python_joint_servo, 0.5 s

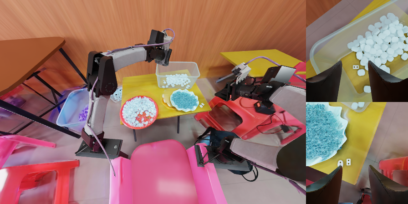R joints -27 66 41 -24 -51 -41, 293 -329 139, 72 50 -48, 57 -82 -1, 39. L joints -32 129 117 -19 0 0, 533 -28 170, 72 -46 -51, -54 -84 1, 40. Camera -90 -5 549, 59 8 -81, 8 -100 -4
right.servo_j([-0.475, 1.149, 0.715, -0.424, -0.887, -0.724])
right.gripper.move(0.039)
left.servo_j([-0.562, 2.259, 2.043, -0.323, 0.002, -0.005])
left.gripper.move(0.040)

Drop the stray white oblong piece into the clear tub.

right.servo_j([-0.475, 1.149, 0.715, -0.424, -0.888, -0.724])
right.gripper.move(0.040)
left.servo_j([-0.563, 2.136, 2.069, -0.419, -0.001, 0.000])
